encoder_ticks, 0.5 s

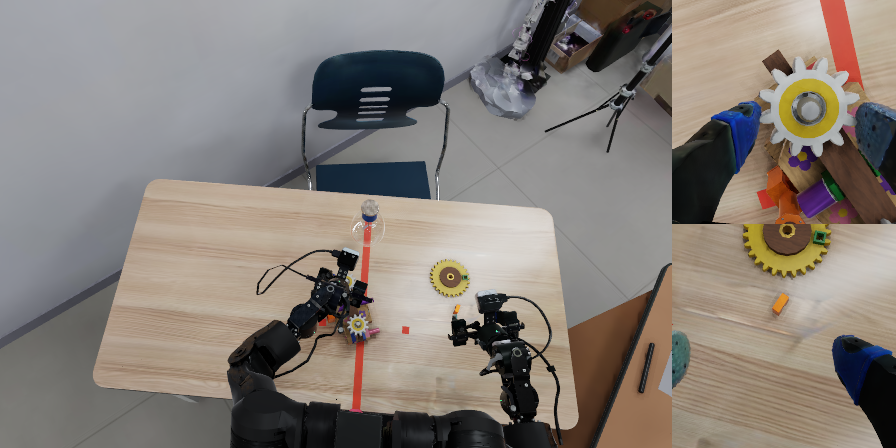R joints -13 44 3 101 42 8 -45, 302 -251 149, 62 15 -77, 24 -97 0, 77. L joints -36 -17 55 69 -43 22 49, 375 50 86, 47 -16 -87, -28 -96 2, 52. Camera -28 50 1249, 44 3 -90, 9 -100 1
1904,2550,2080,3192,2524,2138,1534,77,1637,1858,2674,2833,1564,2299,2604,52

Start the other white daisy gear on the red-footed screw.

1904,2550,2080,3192,2524,2138,1534,77,1582,1804,2711,2776,1538,2009,2573,11
